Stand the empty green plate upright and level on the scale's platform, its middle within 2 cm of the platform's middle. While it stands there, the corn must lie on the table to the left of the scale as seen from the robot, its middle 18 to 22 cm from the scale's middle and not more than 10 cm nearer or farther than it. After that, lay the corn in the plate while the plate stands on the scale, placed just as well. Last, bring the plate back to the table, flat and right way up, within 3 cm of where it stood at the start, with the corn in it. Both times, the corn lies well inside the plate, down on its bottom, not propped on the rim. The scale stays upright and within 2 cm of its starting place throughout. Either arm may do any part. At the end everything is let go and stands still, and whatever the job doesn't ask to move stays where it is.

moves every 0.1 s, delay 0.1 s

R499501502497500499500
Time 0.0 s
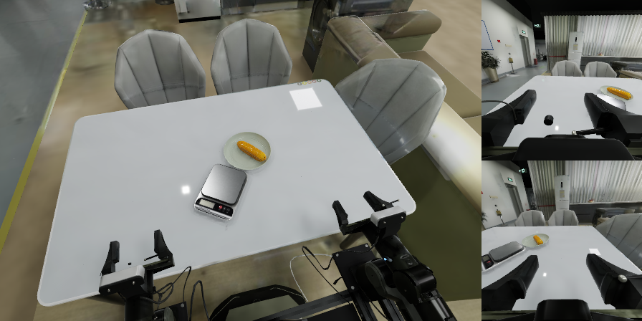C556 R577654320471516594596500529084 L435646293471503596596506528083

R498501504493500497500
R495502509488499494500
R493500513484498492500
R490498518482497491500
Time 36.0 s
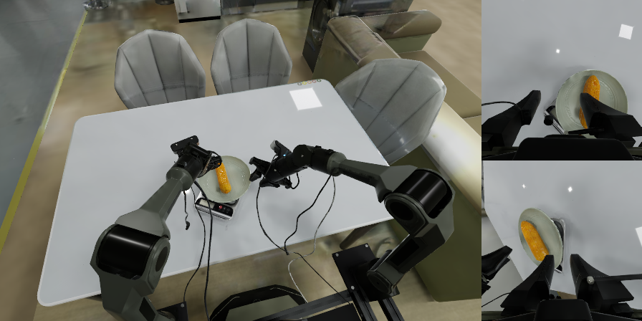C556 R512673346447583516579555475025 L462668353483591537592502539066

R498494500
R498494500
R498494500
R498494499
R499495499
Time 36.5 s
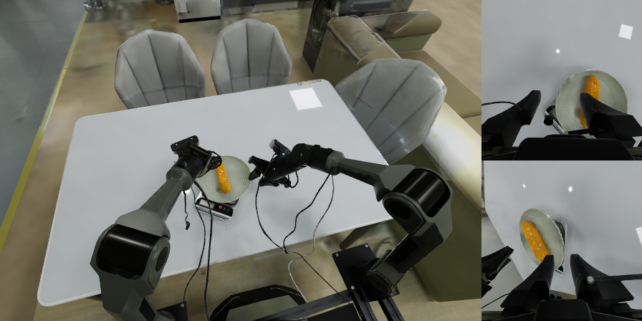C556 R511672346447583516579556476025 L463668353483591537592502539066

R499496500
R500496500
R500497500
R500498500
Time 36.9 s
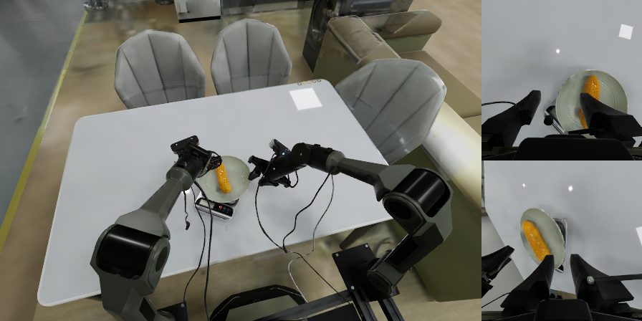C556 R511672346446583515579556476025 L463668353483591537592502539066

R500498500
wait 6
R495508501
R490515502
R486521504
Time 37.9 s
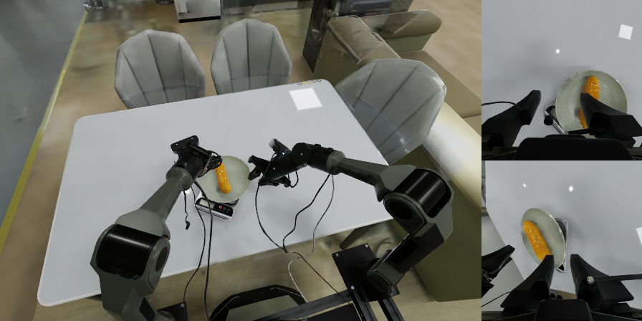C556 R510672346446583515580556476025 L463668353483591537592501539066

R483526506501501500500
R485523507
R487518507
R489515506501502501492
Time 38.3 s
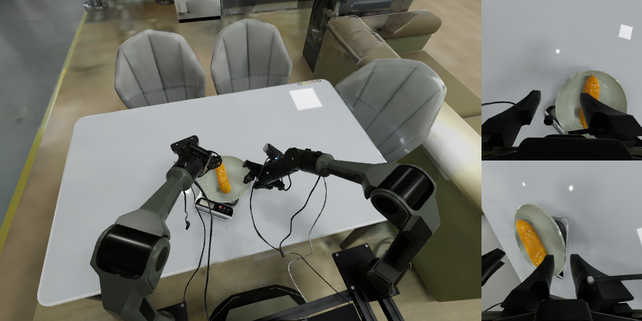C556 R506679347447583515580556477025 L463668353483591537592501539066

R490513506501501501492
R493510505501501500490
R495507504500501500494
R497504503500501500485
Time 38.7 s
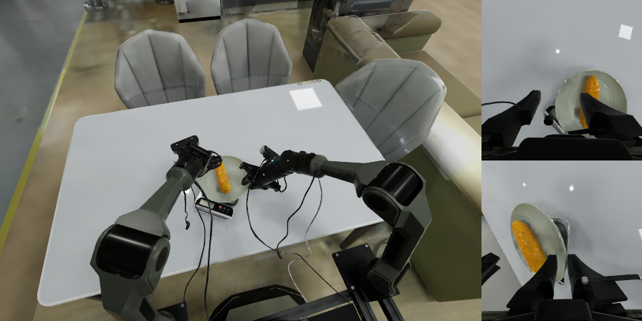C556 R504682347446583515580556477014 L463668353483591537592501539066

R498503503501501500487
R498502503
R498502503
R499502503
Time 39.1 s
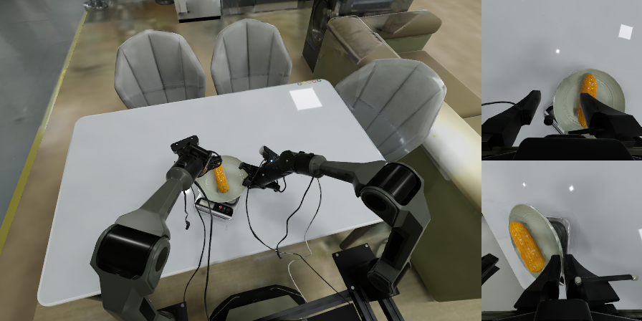C556 R504682348446583516580556477004 L463668353483591537592501539066

R499494502500501502497
R500486501501501503497
R500479501501500504497
R499473500501500505497
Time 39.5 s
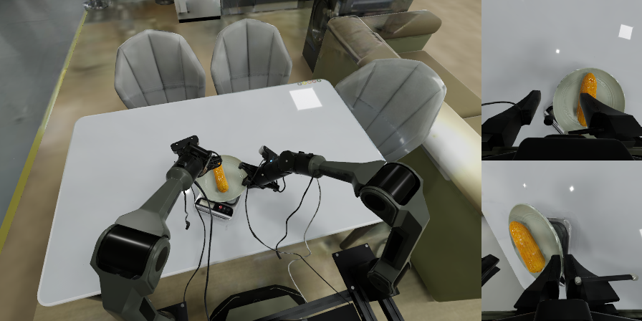C556 R503682348446583516579556477004 L463668353483591537592501539066

R499476499501500504497
R500481500501500503497
R500486501
R500488501
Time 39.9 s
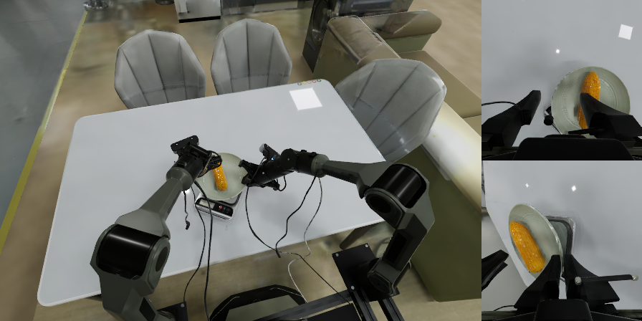C556 R503679348444581516578558477004 L463668353483591537592501539066

R500488502
R500488502
R500490502
R501494501
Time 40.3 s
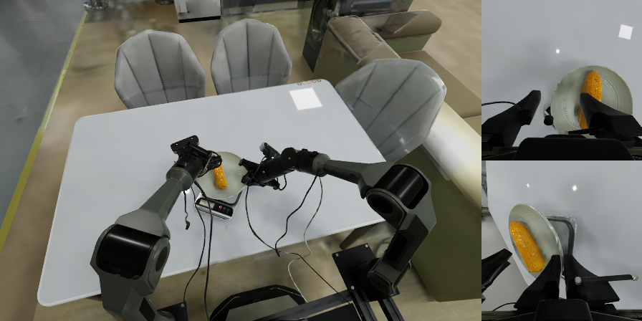C556 R503677348443581517577559477004 L463668353483591537592501539066

R501498500
hold
hold
hold
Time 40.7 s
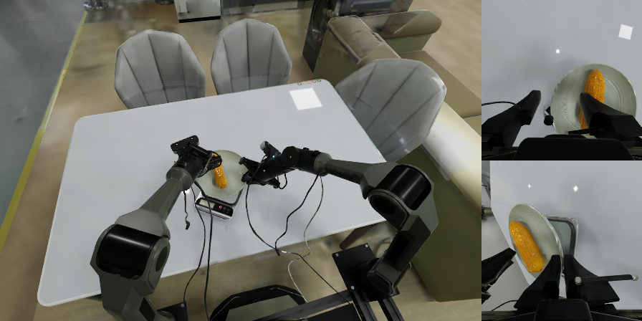C556 R503675348443580517577560477004 L463668353483591537592501539066

R505501508500502500497
R510502516500505500497
R517502528500508500497
R520502536500510500497
R519504535500509499497
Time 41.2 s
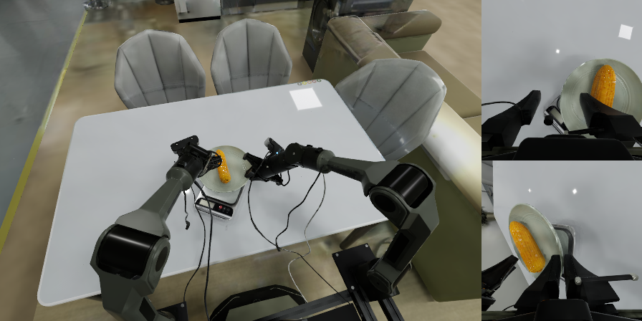C556 R506675353443580521575560473004 L463668353483591537592501539066

R520507535499509499497
R521509535499509499497
R521508535499510499497
R521510537499510499497
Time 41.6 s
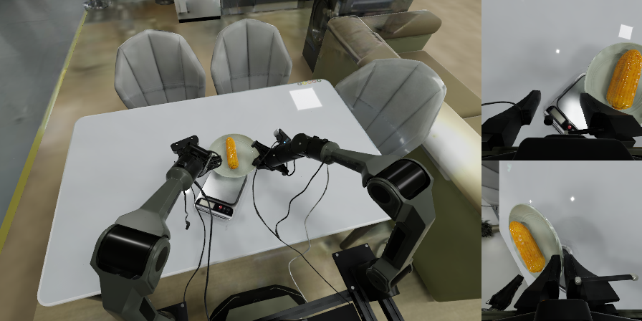C556 R513675365446580527572560466004 L463668353483591537592501539066

R521512538499510499497
R517511530499508499497
R515516526499507499497
R513520524499506499497
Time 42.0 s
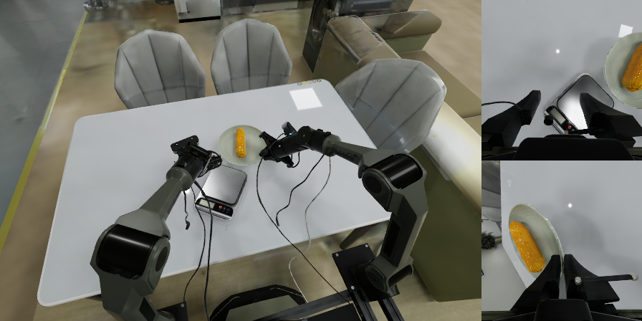C556 R520678376450581532569559458004 L463668353483591537592501539066

R510525519499504499497
R507526515
R503523510
R500519507
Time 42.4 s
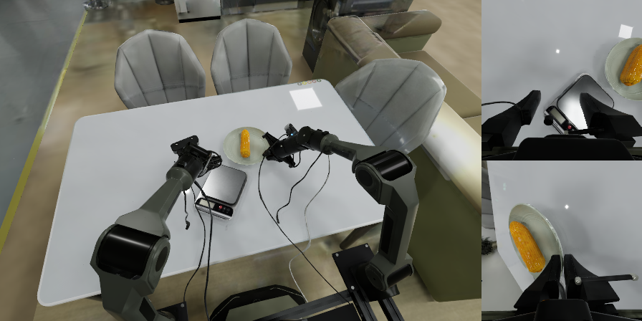C556 R523686381452582531568557454004 L463668353483591537592501539066

R499513505
R500510503
R501509501
R501508500
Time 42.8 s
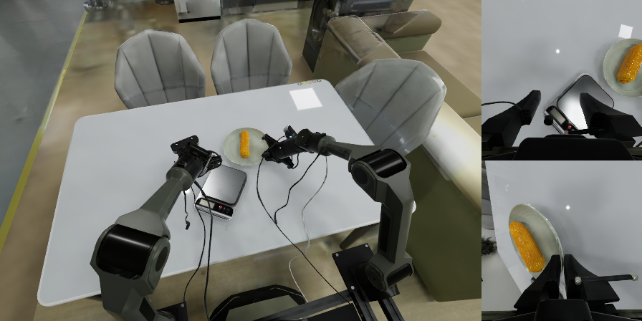C556 R523689382452581532568558455004 L463668353483591537592501539066

R500508500500501500514
R500507501500501500514
R499505501500501500510
R499504500
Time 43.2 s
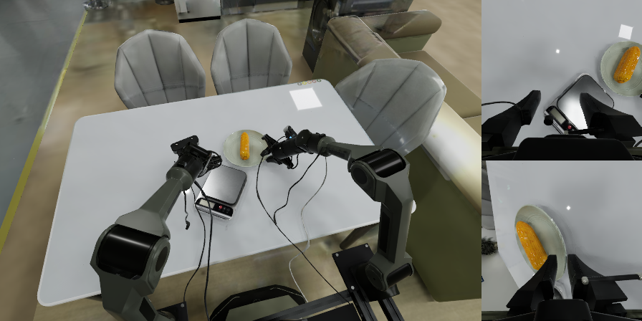C556 R523689382451581533567559455016 L463668353483591537592501539066

R504496496
R509488492
R517475483498501499533
R523466473497500498533
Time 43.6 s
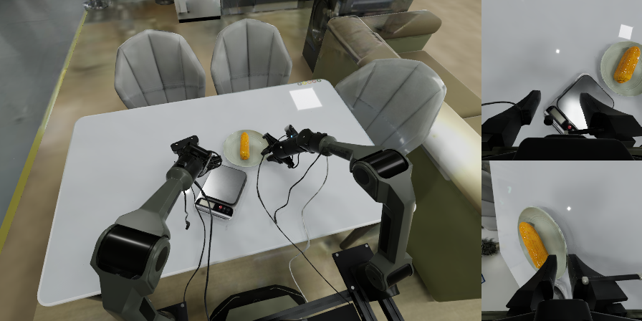C556 R524686382451580534567560455023 L463668353483591537592501539066

R522471471496500497540
R518479474496500497523
R511493483496500497511
R506503489497500498500
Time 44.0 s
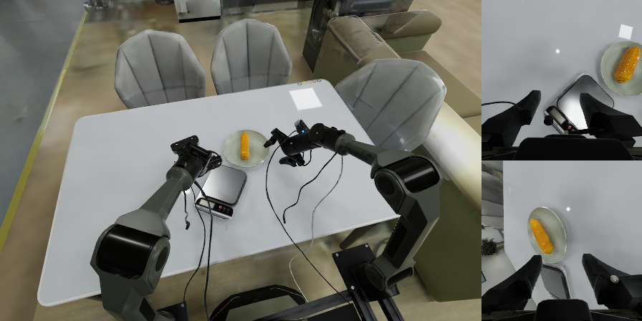C556 R530674376452581534567558454069 L463668353483591537592501539066

R504508493497500498500
R503509494
R502508495
R502508495
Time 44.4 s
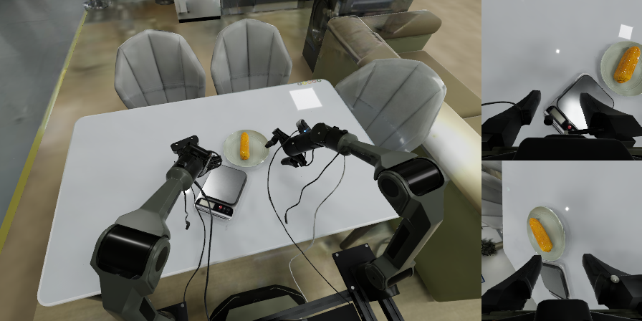C556 R530673375453582533568557454069 L463668353483591537592501539066

R501507496
R501505497
R500504498
R500503499
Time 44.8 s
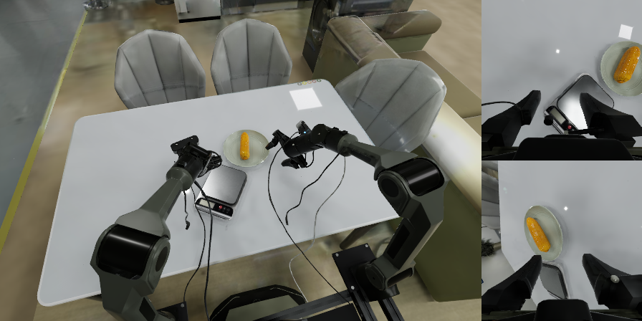C556 R531674374454583532568556453069 L463668353483591537592501539066

R500502500
hold
hold
hold
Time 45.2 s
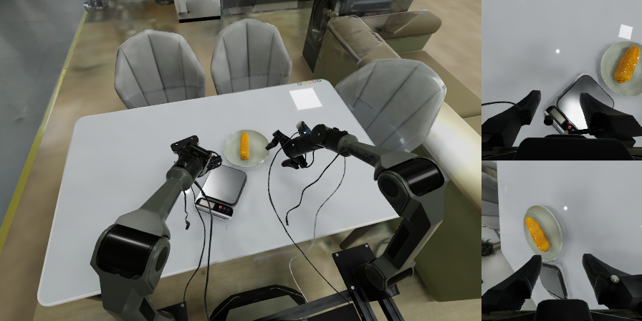C556 R531675374454583532568556453069 L463668353483591537592501539067

hold
hold
hold
hold
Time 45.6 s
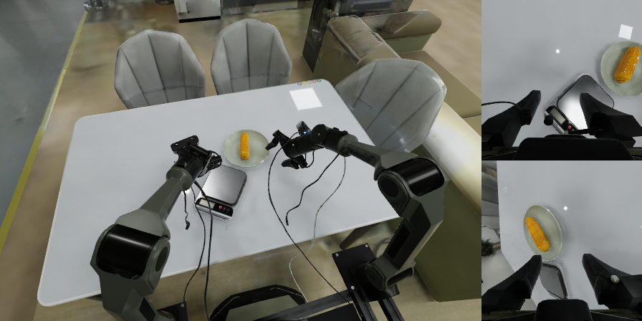C556 R531675374454583532568556453069 L463668353483591537592501539067

hold
hold
hold
hold
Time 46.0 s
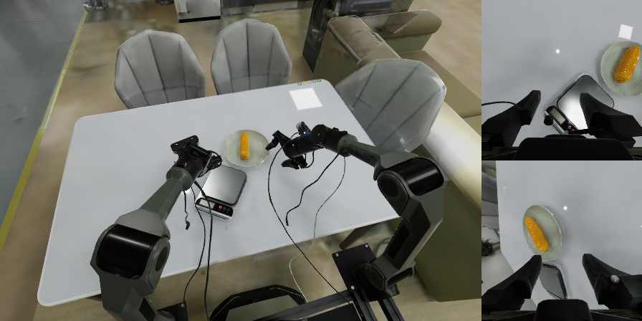C556 R531675374454583532568556453069 L463668353483591537592501539067

done
